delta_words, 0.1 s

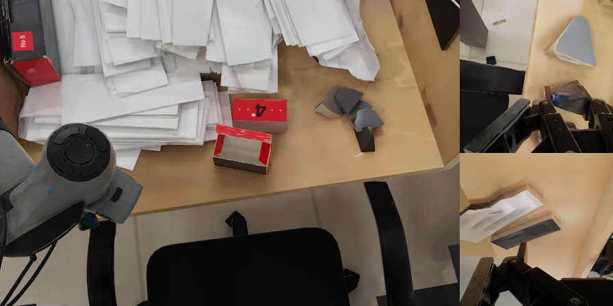R 445 457 410, -6 86 50, -99 2 -15, 87. L -305 837 203, -33 94 8, -30 -19 93, 32. Camera 861, -4 95 31, 100 5 0

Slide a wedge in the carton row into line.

R open 1 L right 0 tipaway 0 close 32
